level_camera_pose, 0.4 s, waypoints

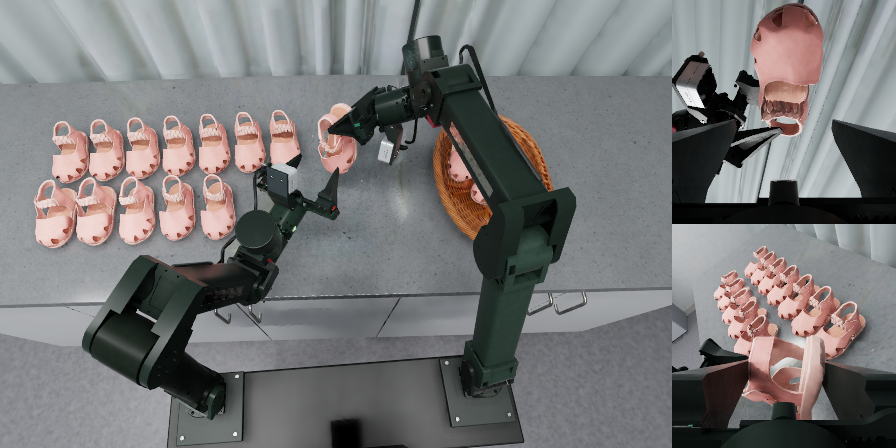R 9 592 479, -84 53 13, 39 41 82, 63. L -35 627 403, 48 -10 87, -85 21 49, 83. Camera 823, 0 91 41, 100 0 0
R502648370416553513539541582063 L491657351548490587415521549083

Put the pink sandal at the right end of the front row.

R502648370416553513539541582057 L492656352548490587415521549084
